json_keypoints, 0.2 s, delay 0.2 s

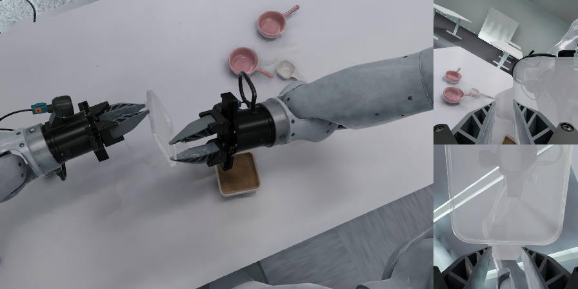R 282 -11 314, 1 96 27, -49 23 -84, 28. L 383 20 257, 6 -99 -14, -87 -12 48, 19. Camera 127 -11 821, 26 -11 -96, -39 -92 0
{"right": {"points": [281.2, -126.4, 282.6, 293.6, -16.3, 334.6, 270.2, -5.1, 294.3]}, "left": {"points": [375.7, 139.0, 274.4, 366.3, 18.0, 266.7, 400.1, 22.8, 248.1]}}

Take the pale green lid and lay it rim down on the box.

{"right": {"points": [280.6, -125.9, 283.2, 286.1, -12.5, 323.6, 276.3, -7.8, 306.8]}, "left": {"points": [375.8, 139.1, 272.7, 358.1, 17.0, 270.3, 408.6, 24.0, 242.7]}}
